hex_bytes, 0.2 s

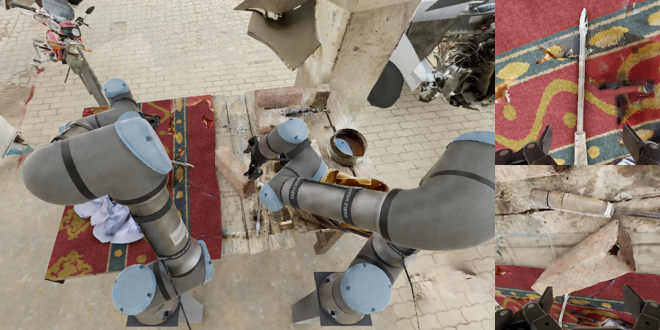R 1 837 544, -44 87 20, 0 22 -97, 87. L -412 889 662, 0 100 0, -19 0 -98, 88. Camera 990, 1 84 54, 100 -1 0

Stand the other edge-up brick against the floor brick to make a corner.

78B7AC86C7AE924A40011800800800800800800000
